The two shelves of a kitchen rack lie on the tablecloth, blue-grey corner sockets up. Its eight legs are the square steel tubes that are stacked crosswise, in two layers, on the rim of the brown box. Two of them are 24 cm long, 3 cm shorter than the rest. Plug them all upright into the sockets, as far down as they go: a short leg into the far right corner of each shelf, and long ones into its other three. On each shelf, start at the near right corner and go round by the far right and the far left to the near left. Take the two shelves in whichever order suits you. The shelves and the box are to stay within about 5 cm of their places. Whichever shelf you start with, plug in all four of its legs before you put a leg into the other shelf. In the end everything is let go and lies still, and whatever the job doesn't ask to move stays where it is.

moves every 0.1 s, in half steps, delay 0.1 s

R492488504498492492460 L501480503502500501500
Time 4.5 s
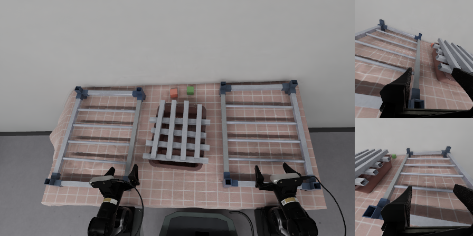C565 R569707289491543590600506508100 L429704292511540591597474500100

R484476509497484486460 L498460506503500502500
R475466515496474478460 L497434508505502506500
R469460520496468473477 L499418509507502507500
R467464524496464471490 L499414504509502508500
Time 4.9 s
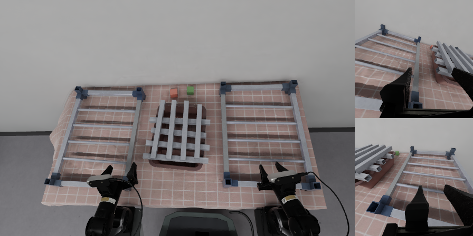C565 R566705290485547587599499517050 L428697293510539592597477500100

R466470525495464468500 L499414502509502508500
R466476525496464466500 L498414496510502510500
R465478527496462466500 L497414493510502510500
R464480529498462464500 L498414492510502510500
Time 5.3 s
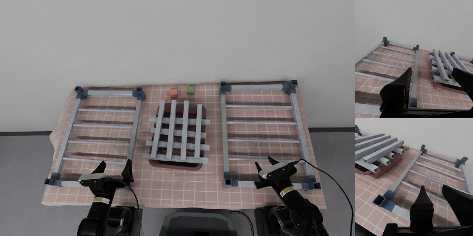C565 R560701293477554581592485537045 L428683293509533594598481497100

R464480529499462466500 L498416492508502510500
R461482529500462468500 L498416492508502510500
R461482529500462468500 L500416490509502508500
R457484528499462470500 L498414489509502508500
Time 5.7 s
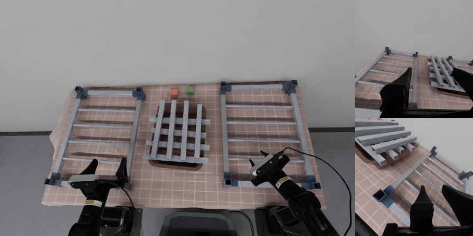C565 R555699296471560574578469555045 L427669292508527596599487496100

R457486528499462470500 L498414489510502510500
R455492527498464467500 L497416491510502510500
R456496526498464467500 L497416491509502511500
R458496527499464466500 L500416490509502511500
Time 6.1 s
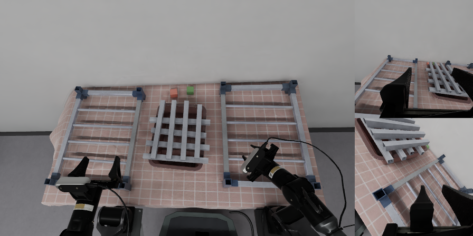C565 R547696301467566567558458570045 L426655290507521597600492495100

R459496525498464467500 L500416490509502511500
R459496525499462466500 L500416490509502511500
R456498526500462464500 L500416490508500510500
R456500526502462465500 L500444493505500506500
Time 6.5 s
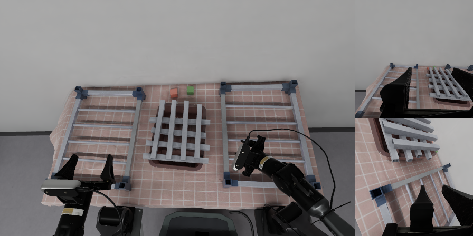C565 R540695305466572560536451579045 L426641287507515599600499494100

R456500526502464465500 L501472498
R457502524502462465500 L502494501
R457502524502462465500 L503498502
R459504525503462463500 L503498502
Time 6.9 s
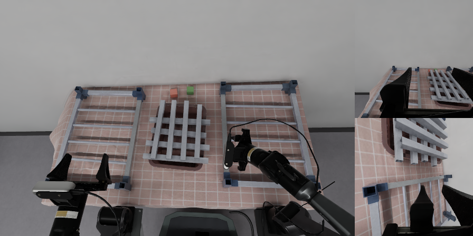C565 R533695309468578554510446584045 L426636287505513599600501494100

R458500527505464465500 L503498502
R459502525505464465500 L503498502
R457504524505464465500
R457504524505464465500
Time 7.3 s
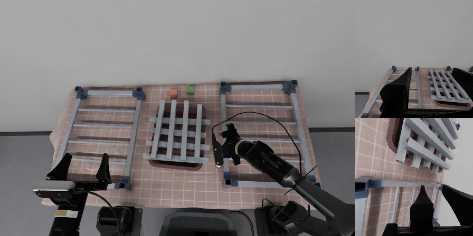C565 R525694313472582550483445582045 L426636287506514599600501494100

R460504524505464465500
R460504524507464464500
R460504524507464464500
R458504522507464464500
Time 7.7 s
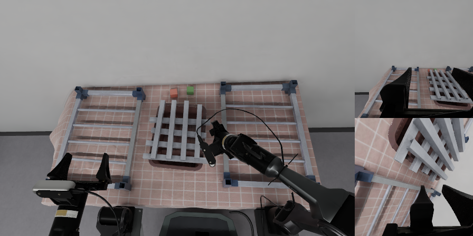C565 R518694316478585548458448574045 L426636287506514599600501494100

R460504524507464464500
R458504522507464464500
R460504524509464462500
R459504521509464462500
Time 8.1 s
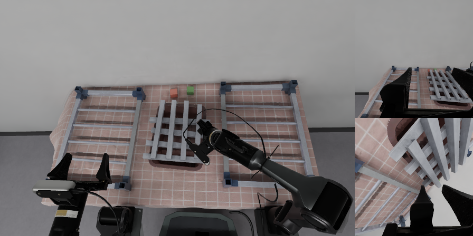C565 R511694320484586548435454561044 L426636287506514599600501494100

R461504522509466462500
R459506521509466462500
R459506521509466462500
R459506521510466463500
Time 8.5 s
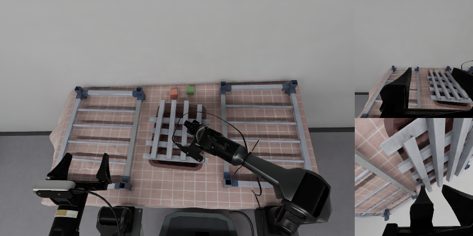C565 R503694323490586549417465545044 L426636287506514599600501494100

R462504520511466462500
R475504515506476473500
R479504513506480473500
R479504513507482476500
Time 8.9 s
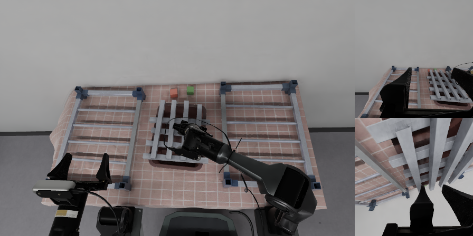C565 R496694326495585553407477528044 L426636287506514599600501494100

R478504511507480476500
R484506509505486482500
R487504508504488483500
R490504508504488483500
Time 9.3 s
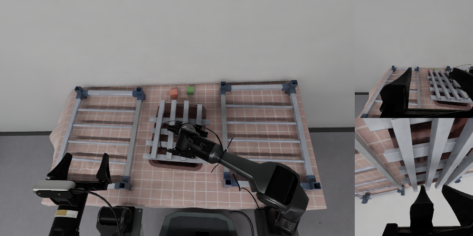C565 R493695327498584555403486519044 L426636287506514599600501494100

R487504508505488482500
R487504508505488482500
R487504508505488482500
R491504506503490485500
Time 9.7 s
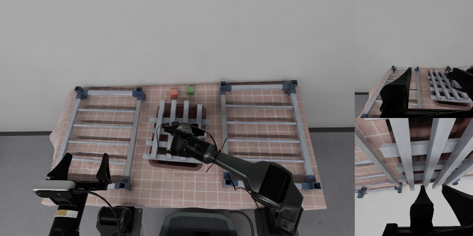C565 R490695328501582557401492513044 L426636287506514599600501494100

R497504505502494489500
R499504504502496494500
R501504503
R501504503
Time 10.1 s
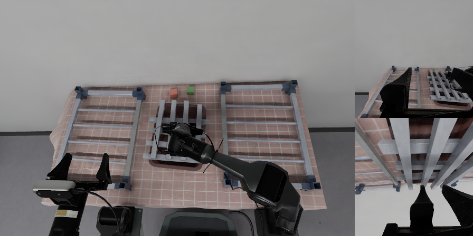C565 R489695329502582558401495509044 L426636287506514599600501494100

R501504503
hold
hold
hold
hold
